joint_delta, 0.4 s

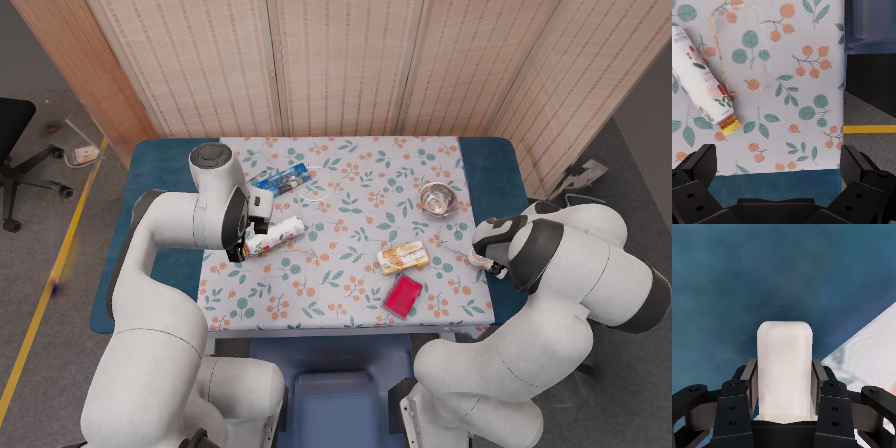R joints -36 16 6 -144 -4 159 56, 394 -473 40, -3 2 -100, -79 62 3, 33. L joints -1 -41 0 -153 1 112 45, 328 247 318, -1 2 -100, -100 2 1, 85. Camera -81 38 1190, 47 -1 -88, 2 -100 2

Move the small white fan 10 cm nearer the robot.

R497483498470495527497467
